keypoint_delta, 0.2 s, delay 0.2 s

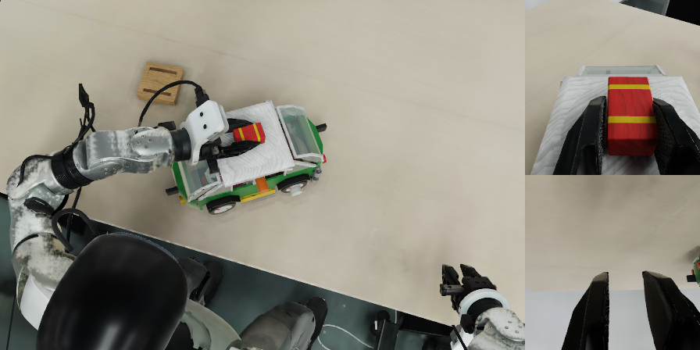R 301 806 101, -4 76 64, -100 -5 0, 24. L -20 751 304, 90 33 28, 31 -2 -95, 28. Camera 928, 0 95 30, 100 0 0

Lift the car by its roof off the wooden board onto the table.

R500500500496500500504500500 L501485500496485529513484476
